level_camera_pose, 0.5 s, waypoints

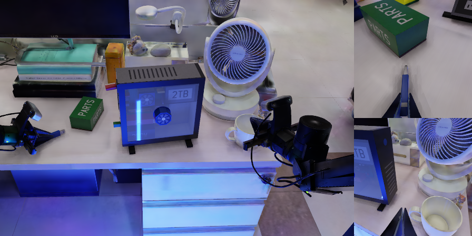R 225 523 634, -44 18 88, 89 -1 45, 0. L -350 684 719, 71 46 53, 61 -2 -79, 7. Camera 699, 3 64 77, 100 -5 0
R556631408456518588589499545000 L412671430571546553561498421007

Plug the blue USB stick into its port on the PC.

R556631409456518588589500545000 L444636429587544521524499403000
